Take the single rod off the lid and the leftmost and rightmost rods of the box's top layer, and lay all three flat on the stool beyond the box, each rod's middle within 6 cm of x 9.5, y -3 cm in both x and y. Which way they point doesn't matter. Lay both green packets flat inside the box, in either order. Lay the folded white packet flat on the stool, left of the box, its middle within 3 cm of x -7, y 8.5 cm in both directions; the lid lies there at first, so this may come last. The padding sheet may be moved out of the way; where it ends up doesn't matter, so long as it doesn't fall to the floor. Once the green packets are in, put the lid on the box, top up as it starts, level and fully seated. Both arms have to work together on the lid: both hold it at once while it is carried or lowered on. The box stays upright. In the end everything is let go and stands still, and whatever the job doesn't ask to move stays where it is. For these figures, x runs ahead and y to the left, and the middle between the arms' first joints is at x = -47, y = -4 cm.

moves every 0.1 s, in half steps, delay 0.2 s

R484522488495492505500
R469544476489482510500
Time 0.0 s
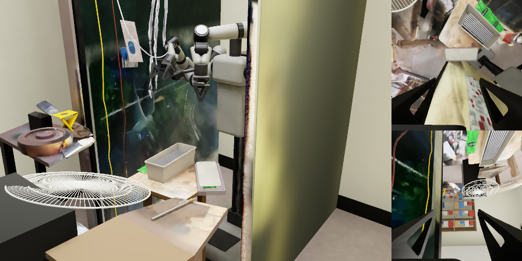C520 R450611749447562442573498431089e490626841 L502612660498600500497500600089e572546692

R476536482492484508500
R476524482487486509500
R469534474485482511500
R472570471492476506500e528478527
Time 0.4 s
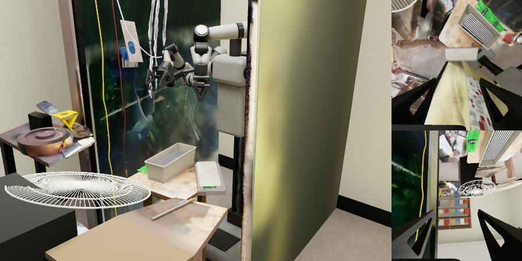C520 R443617744449553432579498439089e492631841 L502612660498600500497500600089e572546692

R469570468494474501500
R485534478496484501500
R500508492498494501500
R505492497
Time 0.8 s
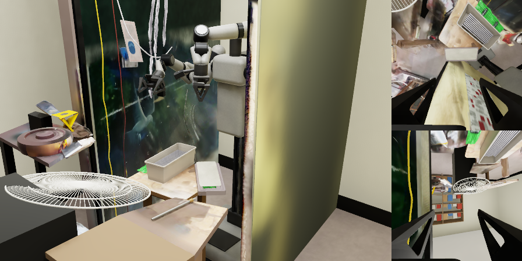C520 R436629740458549424587497450089e495628844 L502612660498600500497500600089e572546692

R505498497
R505498497
R505498497
R502496499
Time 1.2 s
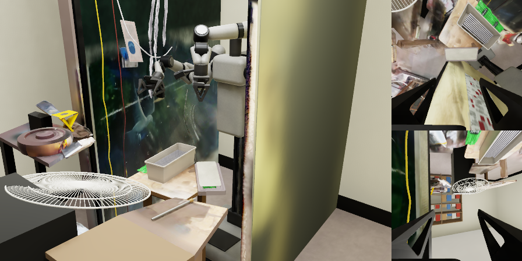C520 R437629740458549423587497451089e495628844 L502612660498600500497500600089e572546692

hold
hold
hold
hold
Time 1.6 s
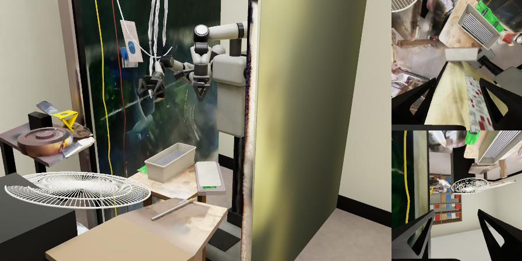C520 R437628739459548423588497452089e495628844 L502612660498600500497500600089e572546692

R498500500e498500500
R494500499499502498500e497502497
R488502497497504495500e493504496
R481504495495508495500e489508493
R472502495494510492500e488510491
R466500494492512490500e482512488
R463502493491514487500e481514485
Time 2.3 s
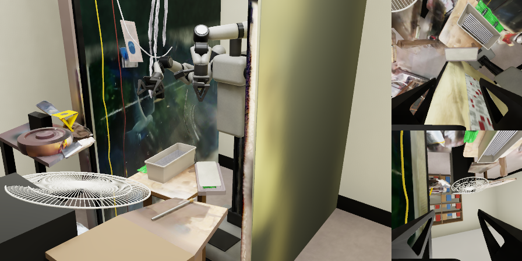C520 R435629737459548422587493450089e493629843 L502612660498600500497500600089e572546692

R457502492489514487500e479516485
R456502487489514485500e476516482
R456504485490516483500e473516477
R460504480490516481500e471516475
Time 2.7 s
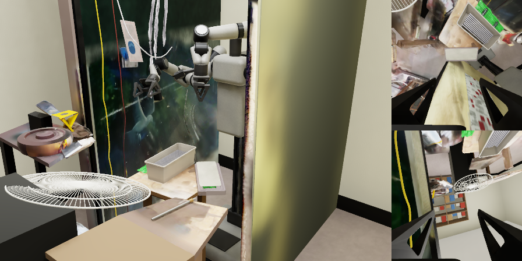C520 R429631734459547422581481445089e488632840 L502612660498600500497500600089e572546692

R461508474491514479500e468516472
R464510469493512478500e464514469
R472512462493512478500e463512466
R480514456495510476500e463510464
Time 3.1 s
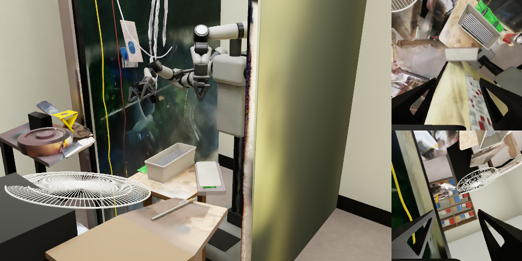C520 R423634728460550423573466440089e482635834 L502612660498600500497500600089e572546692

R489518452500506475500e460508460
R496516448502504474500e459504457
R507516444504502474500e459500455
R518518441508500475500e459496455
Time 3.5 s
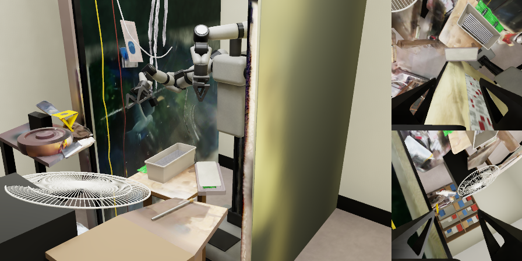C520 R423639718467556424563454438089e474636827 L502612660498600500497500600089e572546692

R529518439511496478500e460494451
R539516441515492479500e460490451
R548518446517492479500e463486450
R558518448521488482500e464482452
